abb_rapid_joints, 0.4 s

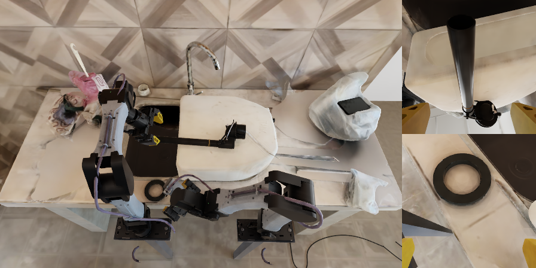R joints 81 85 36 0 18 16, 104 112 74, 40 57 -72, 84 -54 4, 93. L joints 6 93 90 -83 32 -76, 306 177 227, 13 -51 -85, 98 -9 20, 70. Camera -184 8 979, 54 1 -84, 1 -100 0
T_ROB_R: MoveAbsJ [81.2,84.7,35.7,0.0,18.4,16.2], vmax, fine, tool0;
T_ROB_R: g_MoveTo 93.4;
T_ROB_L: MoveAbsJ [6.5,92.7,89.6,-82.7,31.9,-76.2], vmax, fine, tool0;
T_ROB_L: g_MoveTo 69.6;

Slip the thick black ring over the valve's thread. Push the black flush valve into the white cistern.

T_ROB_R: MoveAbsJ [78.5,93.4,38.8,7.0,16.1,14.3], vmax, fine, tool0;
T_ROB_R: g_MoveTo 94.0;
T_ROB_L: MoveAbsJ [5.3,94.7,88.3,-81.2,31.4,-77.0], vmax, fine, tool0;
T_ROB_L: g_MoveTo 70.5;
